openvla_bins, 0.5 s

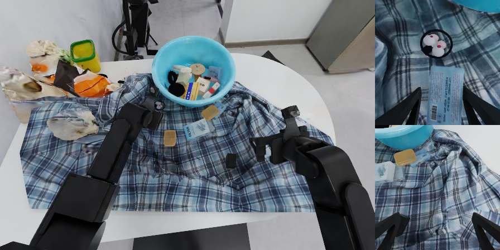R 236 35 491, -19 -24 95, 96 -23 13, 99. L -138 -28 650, 8 0 100, 92 38 -7, 56. Base. Camera 568, 0 -50 -87

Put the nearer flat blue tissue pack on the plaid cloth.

128 128 128 128 128 128 253 131 128 129 129 128 128 113 128 128 128
